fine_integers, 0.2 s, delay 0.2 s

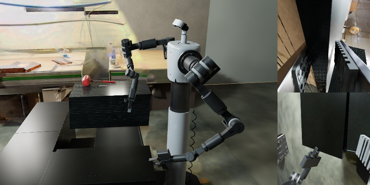R 415 81 278, 26 64 -72, -2 -74 -67, 79. L 288 380 11, 88 -35 -31, 32 -1 95, 24. Camera 534 1775 1031, -10 -93 -34, -99 11 0
41480,8139,27774,-23931,1515,-3073,7922,28843,37993,1112,15531,11810,7341,2399

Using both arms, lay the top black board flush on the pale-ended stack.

41480,8137,27769,-23931,1513,-3074,8000,28102,38297,1644,15418,11708,7393,5954
